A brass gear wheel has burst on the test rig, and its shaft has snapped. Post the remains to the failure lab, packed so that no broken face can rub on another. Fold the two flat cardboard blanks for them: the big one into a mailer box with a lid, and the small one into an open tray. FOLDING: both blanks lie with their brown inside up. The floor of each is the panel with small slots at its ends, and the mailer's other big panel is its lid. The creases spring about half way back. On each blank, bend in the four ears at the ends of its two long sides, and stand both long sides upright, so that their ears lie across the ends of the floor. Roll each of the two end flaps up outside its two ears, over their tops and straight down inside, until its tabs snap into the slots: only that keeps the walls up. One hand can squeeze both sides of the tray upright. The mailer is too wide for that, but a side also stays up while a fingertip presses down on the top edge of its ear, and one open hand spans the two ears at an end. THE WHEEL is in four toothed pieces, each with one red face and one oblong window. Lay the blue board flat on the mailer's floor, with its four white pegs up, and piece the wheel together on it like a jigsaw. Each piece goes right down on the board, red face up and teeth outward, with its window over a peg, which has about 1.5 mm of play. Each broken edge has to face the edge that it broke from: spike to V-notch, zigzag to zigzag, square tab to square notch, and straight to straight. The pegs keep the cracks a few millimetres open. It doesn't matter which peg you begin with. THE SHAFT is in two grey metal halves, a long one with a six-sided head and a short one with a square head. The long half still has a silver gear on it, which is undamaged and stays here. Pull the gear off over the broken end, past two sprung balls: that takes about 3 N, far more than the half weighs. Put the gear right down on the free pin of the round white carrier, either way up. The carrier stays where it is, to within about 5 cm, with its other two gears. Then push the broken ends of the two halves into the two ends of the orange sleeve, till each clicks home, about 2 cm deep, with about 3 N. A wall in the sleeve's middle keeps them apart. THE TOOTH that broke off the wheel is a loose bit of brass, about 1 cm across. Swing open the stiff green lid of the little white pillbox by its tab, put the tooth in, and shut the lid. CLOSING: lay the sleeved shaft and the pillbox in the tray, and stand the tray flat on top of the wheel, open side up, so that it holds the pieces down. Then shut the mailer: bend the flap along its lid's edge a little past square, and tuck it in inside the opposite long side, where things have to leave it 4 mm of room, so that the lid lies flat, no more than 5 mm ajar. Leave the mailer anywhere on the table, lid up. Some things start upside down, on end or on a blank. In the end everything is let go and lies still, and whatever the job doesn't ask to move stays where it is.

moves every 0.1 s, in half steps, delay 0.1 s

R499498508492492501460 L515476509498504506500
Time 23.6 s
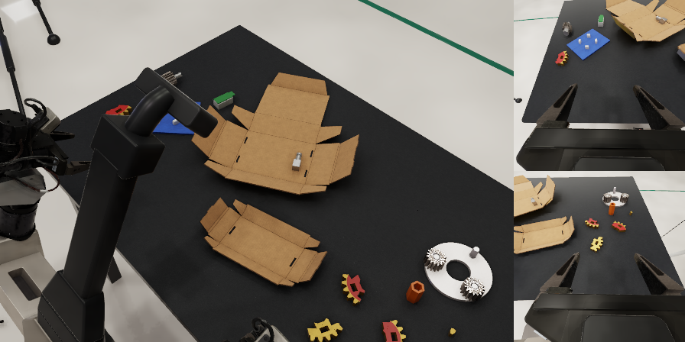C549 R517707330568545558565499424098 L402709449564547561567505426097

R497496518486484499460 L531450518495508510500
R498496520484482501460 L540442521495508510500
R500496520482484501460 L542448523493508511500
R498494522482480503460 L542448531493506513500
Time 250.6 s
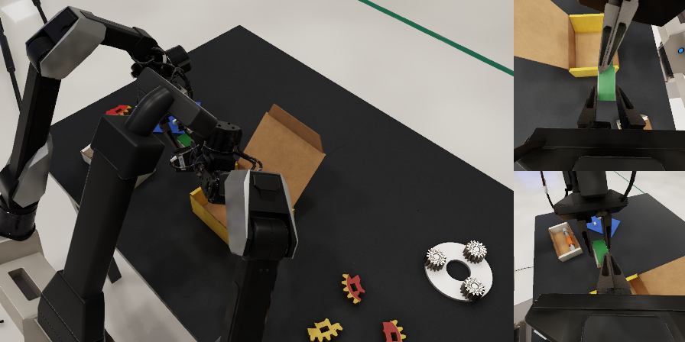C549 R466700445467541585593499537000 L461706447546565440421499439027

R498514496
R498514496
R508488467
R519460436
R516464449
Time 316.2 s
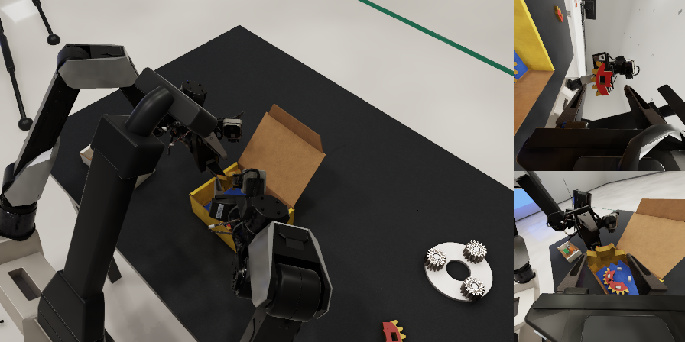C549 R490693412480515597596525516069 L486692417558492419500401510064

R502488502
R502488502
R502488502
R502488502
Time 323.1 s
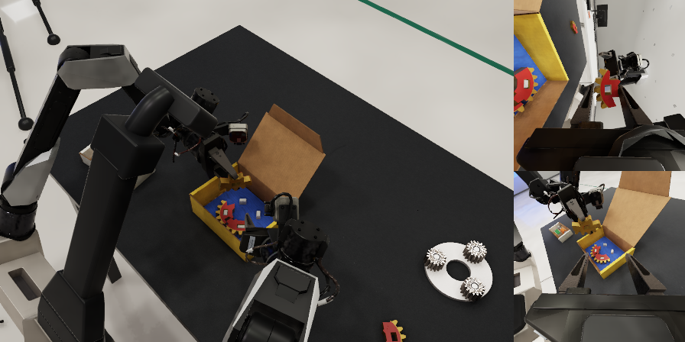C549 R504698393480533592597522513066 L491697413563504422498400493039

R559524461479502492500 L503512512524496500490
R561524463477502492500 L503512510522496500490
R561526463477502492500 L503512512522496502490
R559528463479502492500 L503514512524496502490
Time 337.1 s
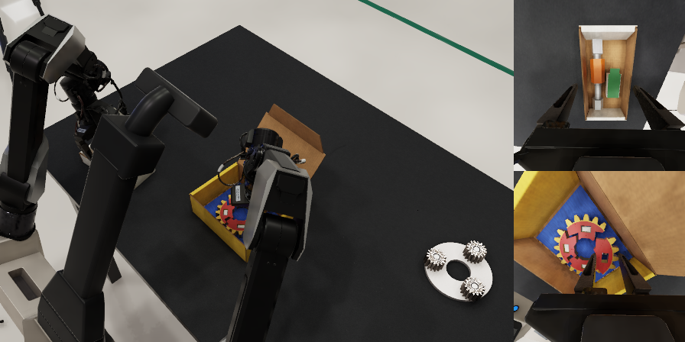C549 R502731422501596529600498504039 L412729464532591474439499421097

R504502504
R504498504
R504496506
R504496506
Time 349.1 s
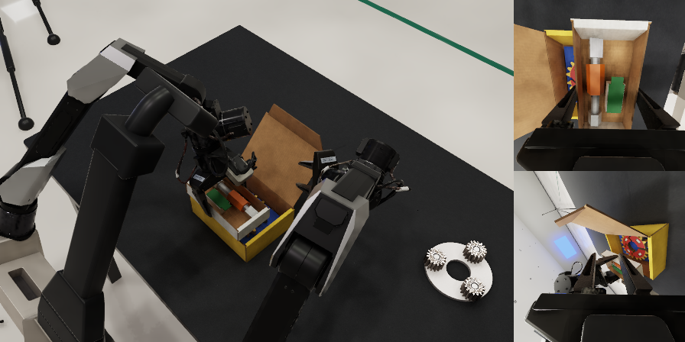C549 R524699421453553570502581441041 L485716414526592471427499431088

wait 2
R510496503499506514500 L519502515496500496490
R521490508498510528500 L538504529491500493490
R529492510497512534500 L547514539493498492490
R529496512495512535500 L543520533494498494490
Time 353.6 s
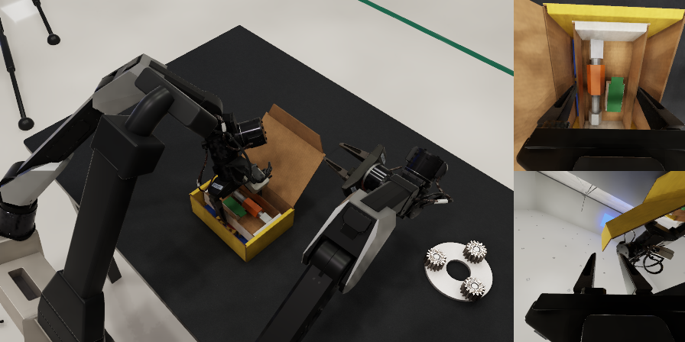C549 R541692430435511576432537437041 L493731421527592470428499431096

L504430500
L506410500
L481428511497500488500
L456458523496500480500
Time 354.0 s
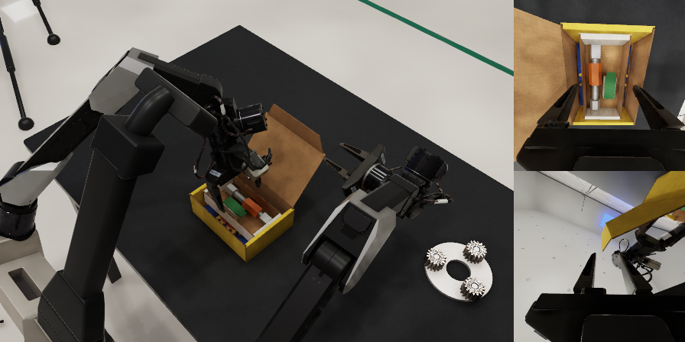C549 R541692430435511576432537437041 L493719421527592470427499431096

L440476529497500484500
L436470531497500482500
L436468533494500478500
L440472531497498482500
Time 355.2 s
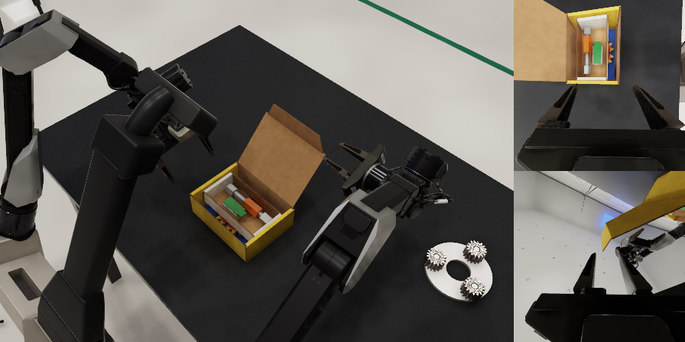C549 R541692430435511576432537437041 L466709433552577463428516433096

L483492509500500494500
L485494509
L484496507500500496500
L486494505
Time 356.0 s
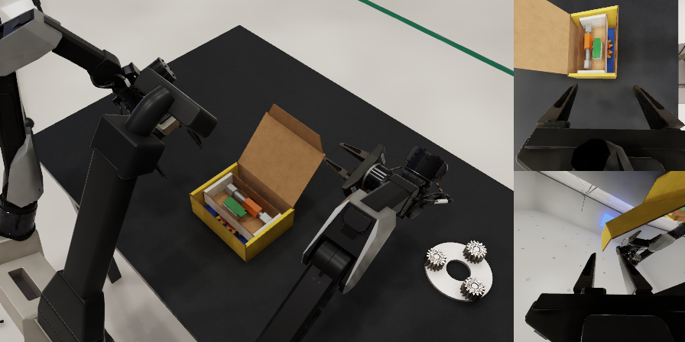C549 R541692430435511576432537437041 L461706436556574462429519432096

hold
hold
R483506519 L498502500500500500460
R467514539 L500502500500500500460
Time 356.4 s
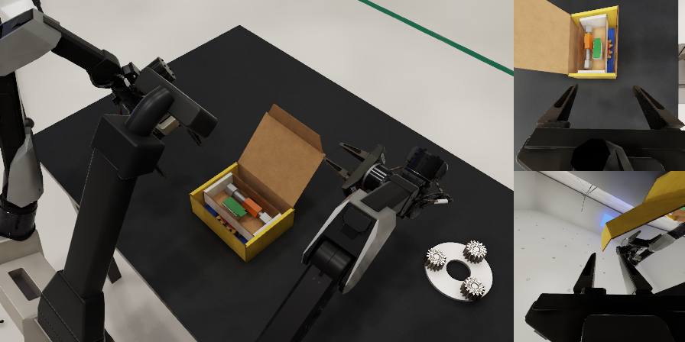C549 R541693430436511576432537437041 L461706436556574462429520432089

R447508540 L500500500500500500460
R442500532 L500500500500500500460
R444486496502498500500 L500500500500500500460
R441478466506496500500 L500500500500500500466
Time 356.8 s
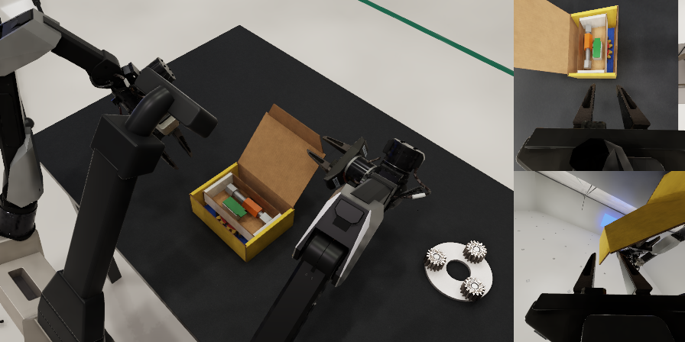C549 R532694437435511575432536436041 L460706436556574462429520432027

R444474452 L500500500500500500482
R444468448514496495500
R442468446521494490500
R459478461516496493500
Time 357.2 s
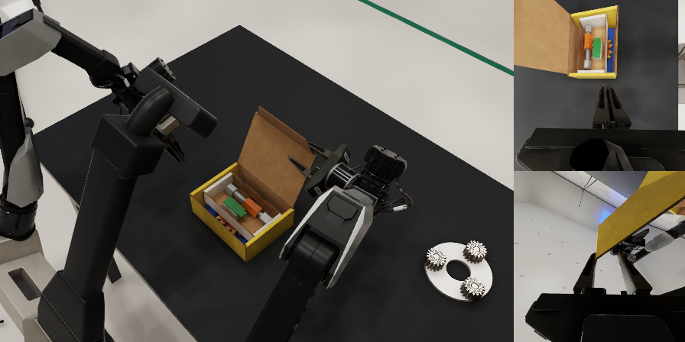C549 R523691430434508575434541437041 L460706436556574462429520432000

R466486469521494488500
R468494468529494482500
R461502467529494482500
R461504465529494480500
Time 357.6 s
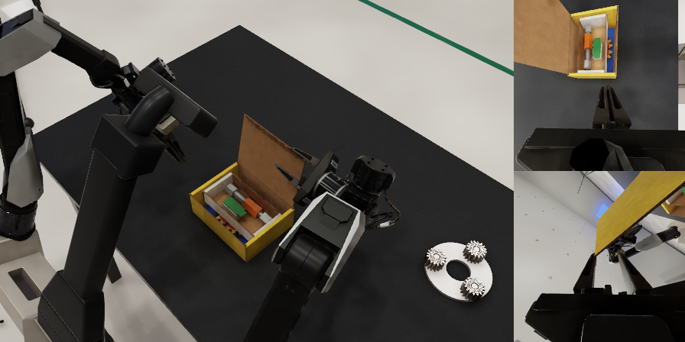C549 R515688422432502573442559444041 L460706436556574462429520432000

R461508465531492480500
R463512467529492480500
R464516469529492480500
R466516469527492480500
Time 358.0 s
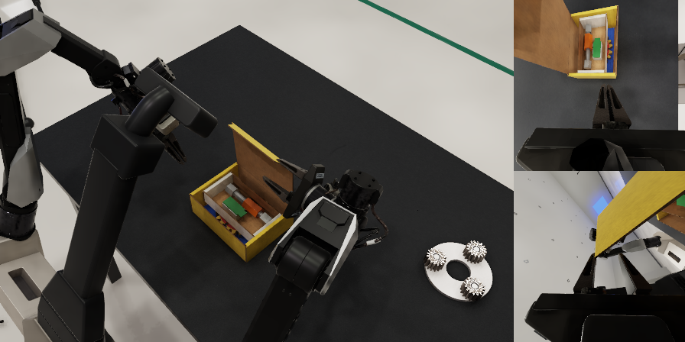C549 R509689416429497570453576455041 L460706436556574462429520432000

R470520472525492482500
R474518478519492485500
R479518484515494487500
R487510491506496496500
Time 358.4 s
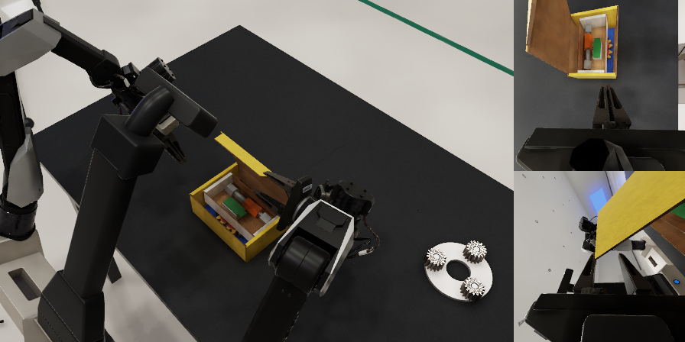C549 R503693411424495565468590469041 L460706436556574462429520432000

R489508491506498496500
R489510491508498493500
R487510491508496493500
R487508491508496493500
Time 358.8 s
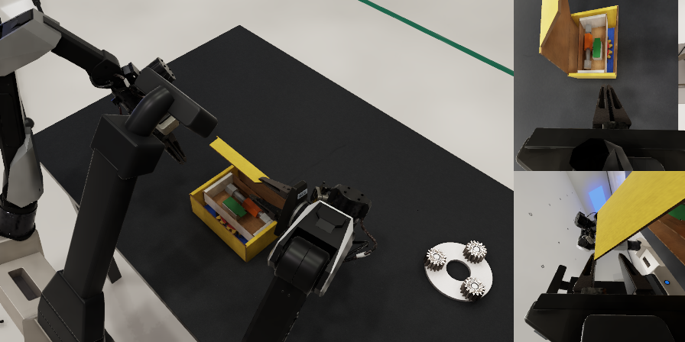C549 R501695408423495563474593475041 L460706436556574462429520432000

R489508491508496493500
R489508491510496493500
R494504496
R496500500
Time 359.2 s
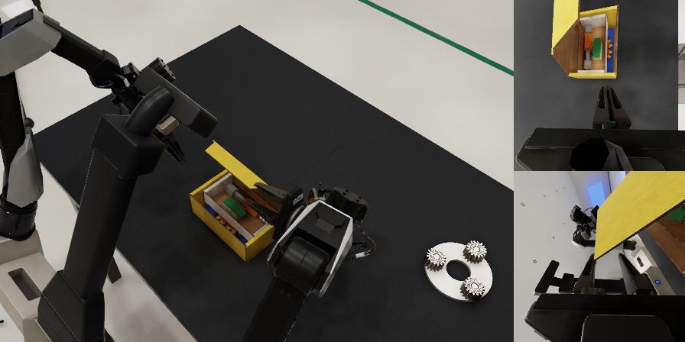C549 R499696407421496561479596480041 L460706436556574462429520432000

hold
hold
hold
R500492502498500500460
R502484504498500500460
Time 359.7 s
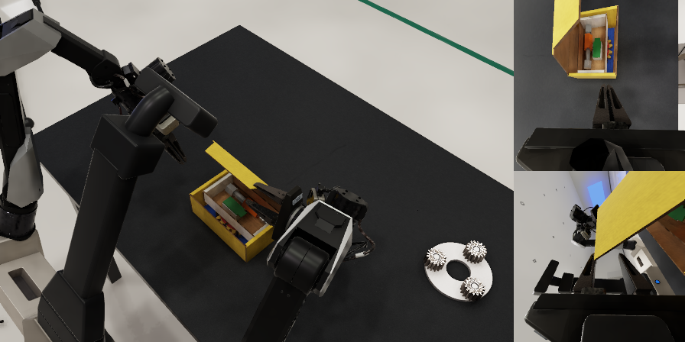C549 R499696406421496561479595479033 L460706436556574462429520432000

R506476506500500500475
R506476506502502498495
R504482504
R502486502
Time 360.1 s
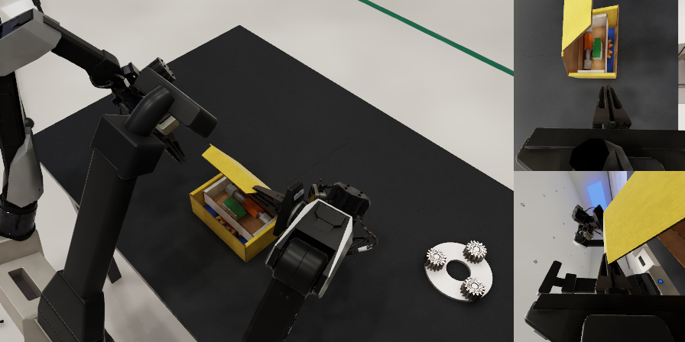C549 R499694407421496561479595479003 L460706436556574462429520432000

R496498496513500489500
R491504493524500478499
R489508491526498474499
R489508491524498474499
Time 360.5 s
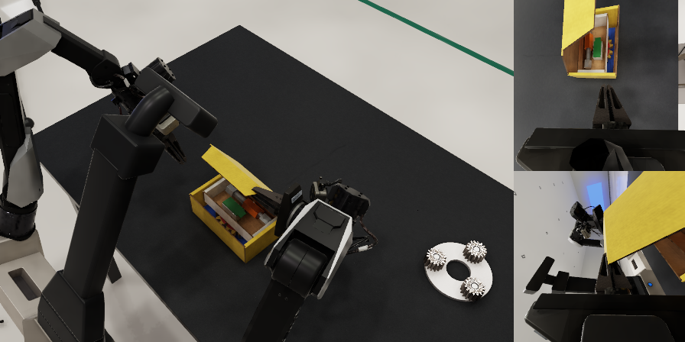C549 R499694407421497562486598487003 L460706436556574462429520432000

R489508491522500474499
R489510491524500474499
R489510491526500474499
R489512493524500474499
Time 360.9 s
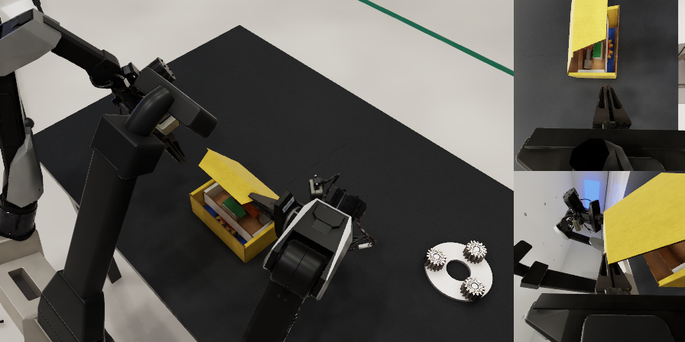C549 R497698405421503561509599508003 L460706436556574462429520432000

R489514493524500474499
R491514493526498474499
R491514493526498474499
R494514494524500474499
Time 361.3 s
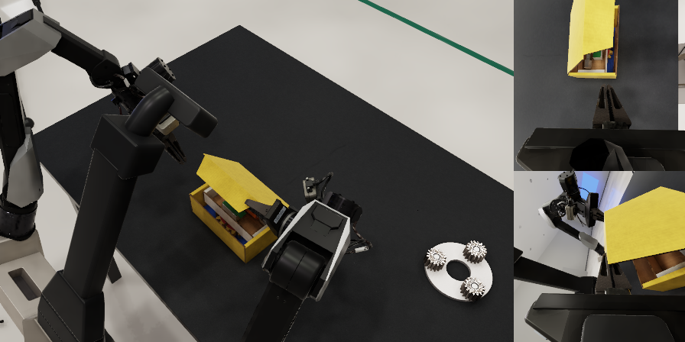C549 R495701403422507562528592526003 L460706436556574462429520432000

R494516496526500472499
R496514496528500472499
R496514496528500474499
R496516498528500472499
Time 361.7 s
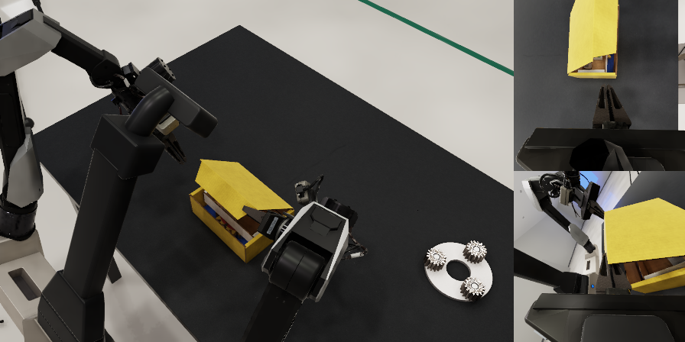C549 R494704402423510563544579541003 L460706436556574462429520432000

R498516498526500472499
R498516498526500472499
R498516498526500472499
R498516500526500474499
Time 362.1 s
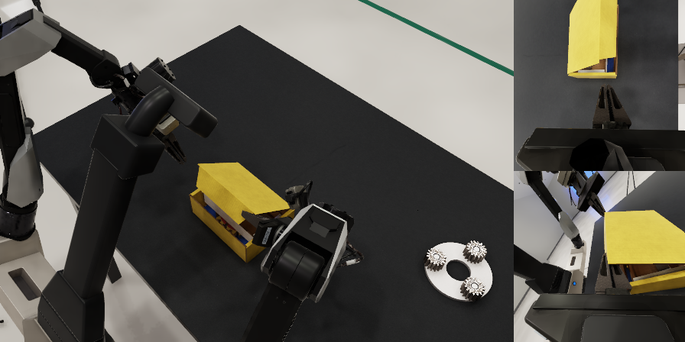C549 R494707401425513565558560555003 L460706436556574462429520432000

R498508500517500485499
R500506502519500483499
R500508504526500474499
R502504504521500480499
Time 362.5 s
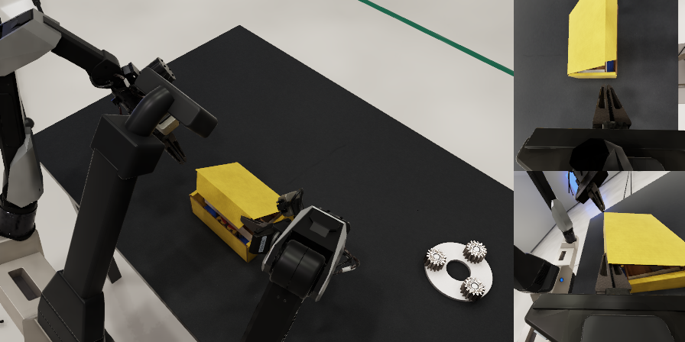C549 R493711401427515566565545561002 L460706436556574462429520432000

R502504504521500480499
R504506504528502472499
R502502504523502480499
R504494506513500491499
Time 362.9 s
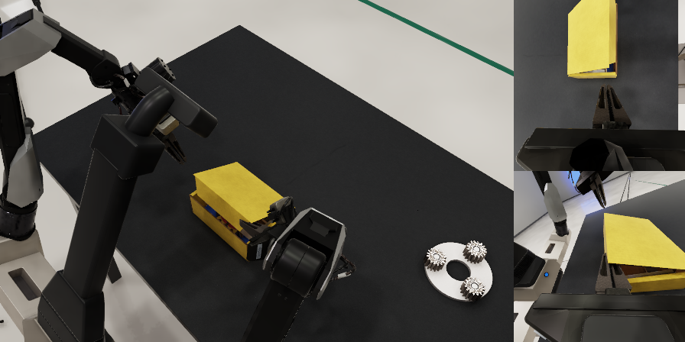C549 R492713401429516568569529566002 L460706436556574462429520432000

R504492506508500493499
R504492506508500493499
R506492506508500495499
R506490506508502495499
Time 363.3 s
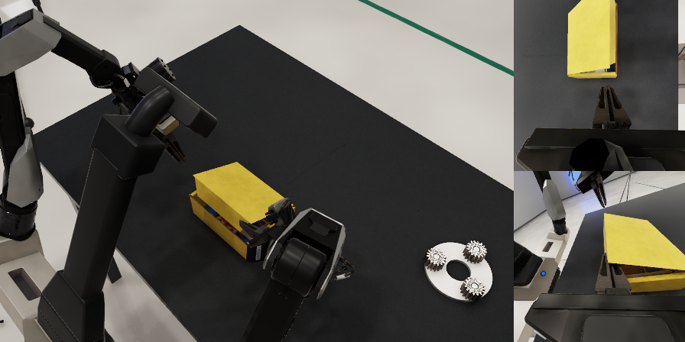C549 R492713401429516568570527566002 L460706436556574462429520432000

R504492506506500496499
R504494504
R502494502
R502496502
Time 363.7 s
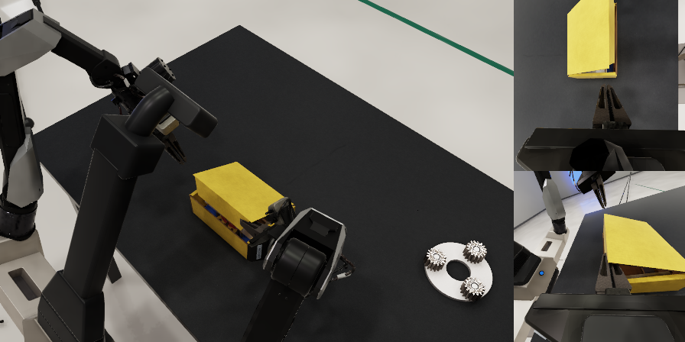C549 R493713401429516568570525567002 L460706436556574462429520432000

R502496502
hold
hold
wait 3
R502514498512500493499
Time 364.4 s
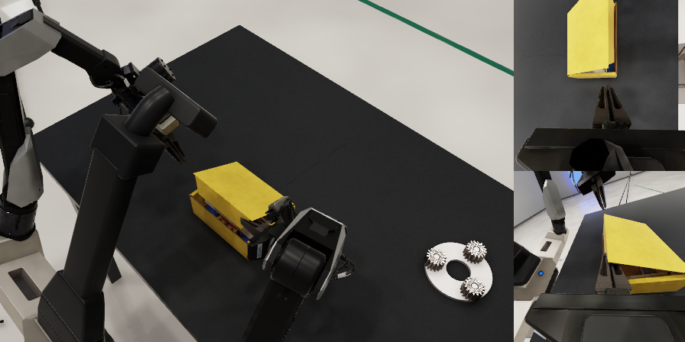C549 R493712401429516569570524567002 L460706436556574462429520432000

R504526496521500484499
R504526494513502491499
R500526494508502493499
R500528496509500489499
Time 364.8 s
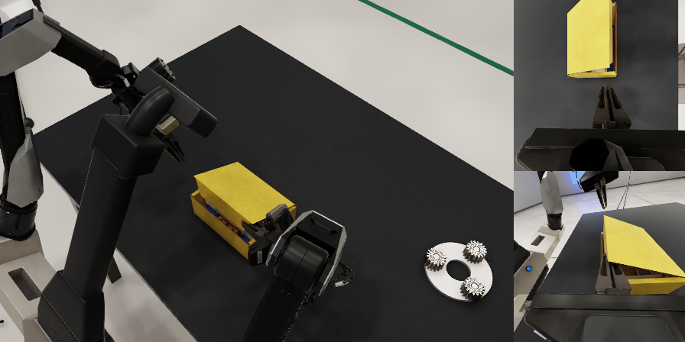C549 R493714401430513570571512569003 L460706436556574462429520432000

R500530496509500489499
R500520498504500496499
R498520498502502496499
R498522498502502496499
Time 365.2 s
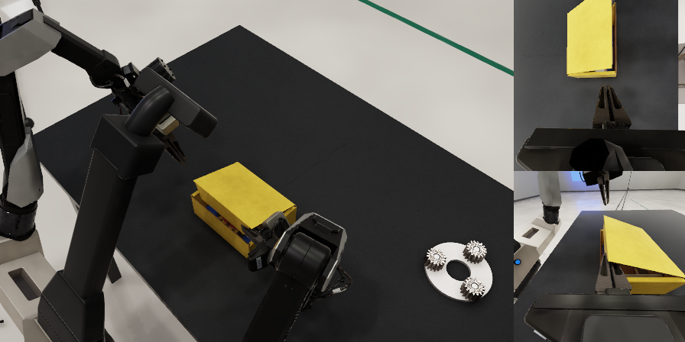C549 R493717400431512571572501570002 L460706436556574462429520432000

R498526498502502496499
R498526498502500496499
R498524498
R498518498
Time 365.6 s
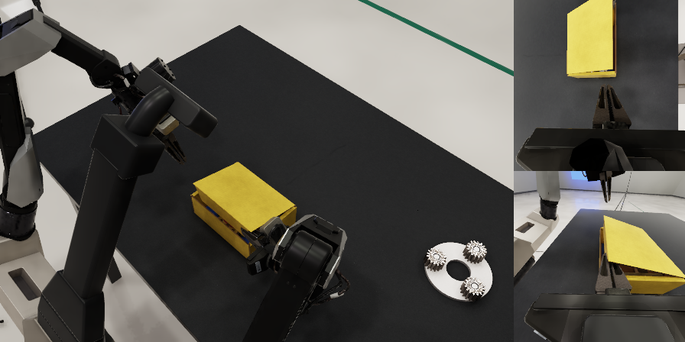C549 R493719400431512572572495570002 L460706436556574462429520432000

R498516498494502500499
R498514498494502500499
R498514498494502502499
R498514498494502502499
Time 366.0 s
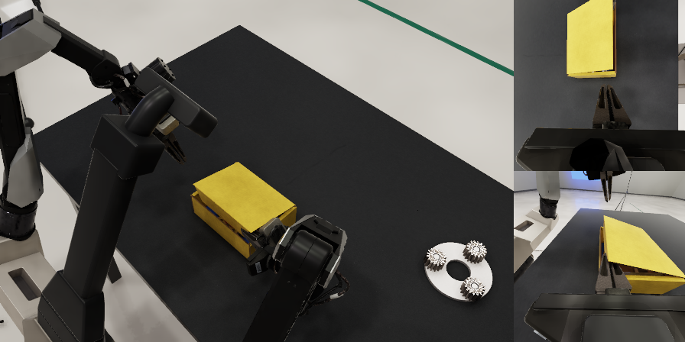C549 R493720400431512572571494570002 L460706436556574462429520432000

R498514498494502502499
R498512498494502502499
R498510498
R500508500
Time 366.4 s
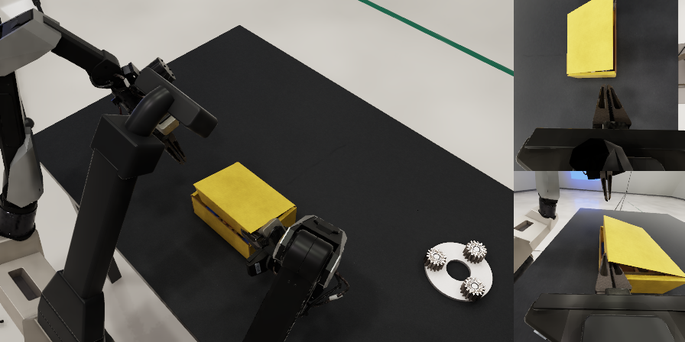C549 R493720400432512572572495569003 L460706436556574462429520432000

R500504500
hold
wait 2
R500500500500500500514
R500500500500500500511
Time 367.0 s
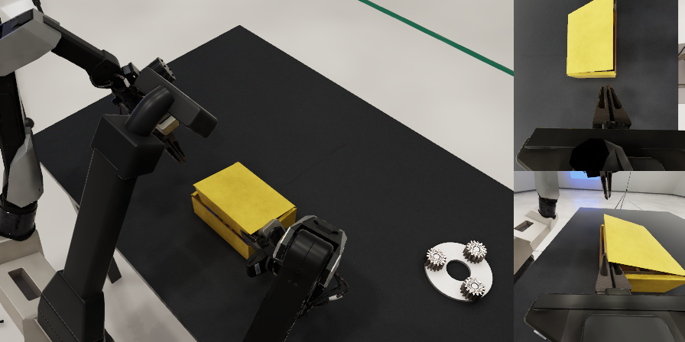C549 R493721400432513572572496569004 L460706436556574462429520432000

R498498498500498500506
R496498496
R498498498
hold
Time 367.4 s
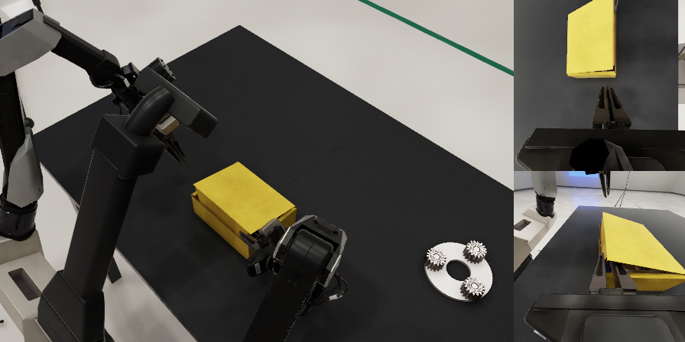C549 R493722400433514573573496568013 L460706436556574462429520432000

R507498489 L520498478
R517498481 L541496457
R519498481 L544494449
R519498481 L546496448
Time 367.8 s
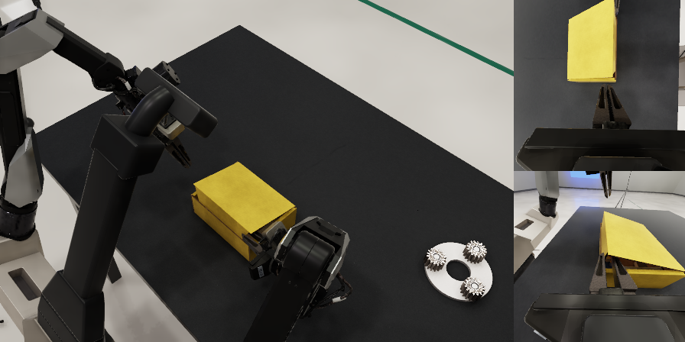C549 R495721398432513572572496569013 L465706431557574464430520432000

R520498478 L552496446
R519498481 L546496450
R519498481 L546498448
R520498478 L552496446
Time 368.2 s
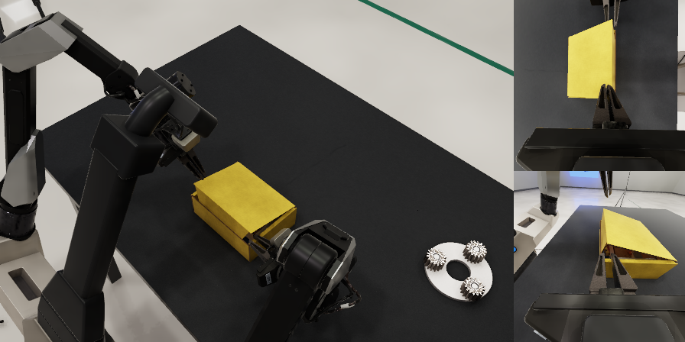C549 R499722394432513572572496569013 L473705422557574463430520432000

R519498483 L546496448
R540494499495510492500 L530516468
R561492511493520483500 L519532483
R551490512497516482500 L511530491
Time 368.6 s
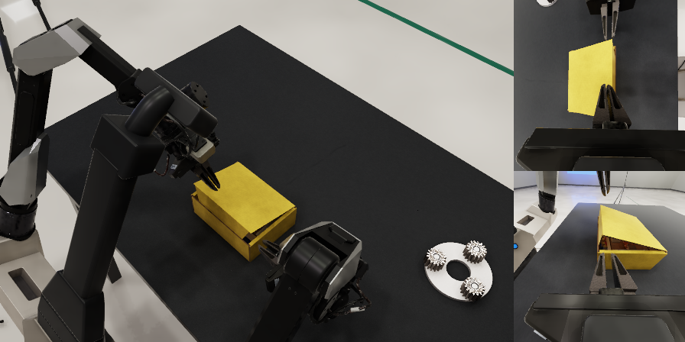C549 R505722392436517575575495566013 L481705415557573463429521432000

R549488512495514482500 L507534491
R563492513491520481500 L511536491
R551488512495516484500 L507530491
R549488512495516484500 L507532489
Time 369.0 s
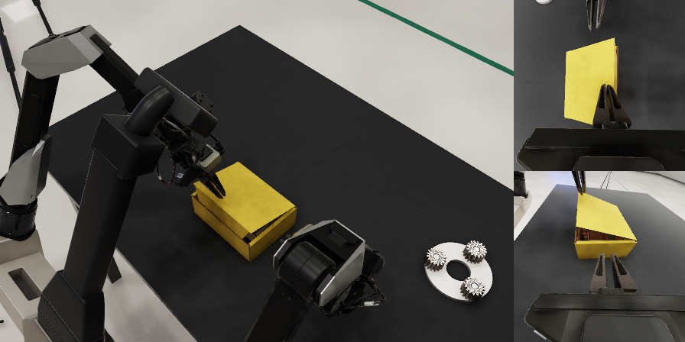C549 R515721395447528580581489558013 L483709414558573463430521432000

R559492514493520483500 L509534491
R549490510495516484500 L507530491
R520492504498506494500 L502532494
R504496500 L500530496
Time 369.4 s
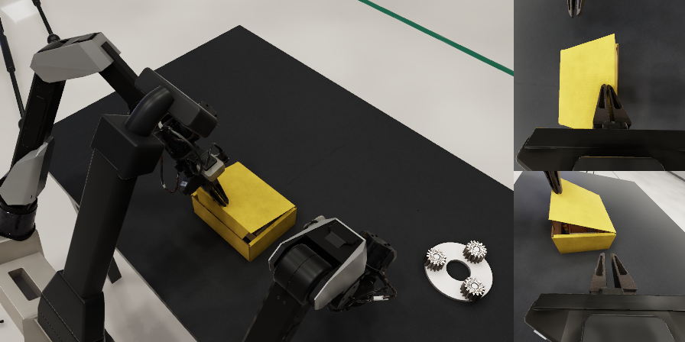C549 R525720397460537584586482548013 L484715413557573463430520432000

L498536498
L496540498
L496540498
L496536498
